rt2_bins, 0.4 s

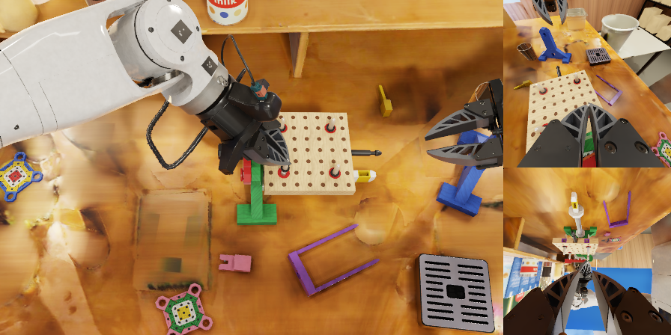R 380 -229 225, 4 89 -45, -100 3 -2, 21. L 382 -17 176, -26 -62 -74, -93 36 2, 7. Camera 94 39 784, 42 -1 -91, -4 -100 0

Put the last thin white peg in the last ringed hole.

0 128 128 128 128 128 128 191 128 129 123 128 128 128 249
